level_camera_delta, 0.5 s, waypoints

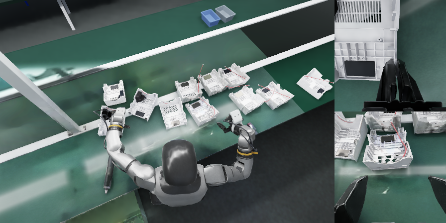R 303 889 435, -35 62 70, 91 5 41, 82. L -280 991 449, -9 96 26, 99 10 -5, 3. Camera 1053, -1 87 48, 100 1 0

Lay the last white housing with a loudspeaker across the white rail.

R500500500500500500501 L490511494498497503497
